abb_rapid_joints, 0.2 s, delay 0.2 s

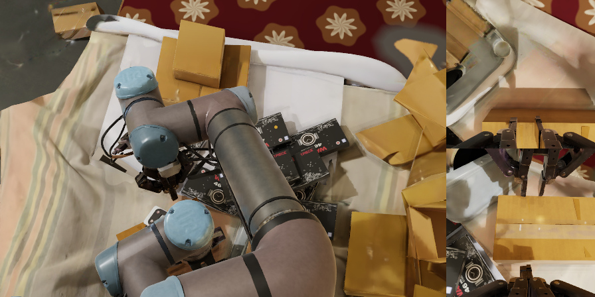R joints 114 -56 86 -96 -91 -7, 456 105 159, -36 -19 -91, -53 85 4, 0. L joints 37 -91 139 -138 -87 -86, 331 41 159, 5 4 -100, -54 84 0, 24. Camera 119 -44 1271, 38 4 -92, 11 -99 0
T_ROB_R: MoveAbsJ [114.2,-55.7,86.3,-96.0,-91.2,-7.3], vmax, fine, tool0;
T_ROB_R: g_MoveTo 0.0;
T_ROB_L: MoveAbsJ [36.5,-90.8,138.8,-137.9,-86.7,-85.8], vmax, fine, tool0;
T_ROB_L: g_MoveTo 23.7;

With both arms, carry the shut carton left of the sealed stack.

T_ROB_R: MoveAbsJ [115.2,-55.4,87.7,-98.9,-92.7,-6.3], vmax, fine, tool0;
T_ROB_R: g_MoveTo 0.4;
T_ROB_L: MoveAbsJ [33.4,-90.5,140.3,-139.6,-86.7,-88.9], vmax, fine, tool0;
T_ROB_L: g_MoveTo 24.4;
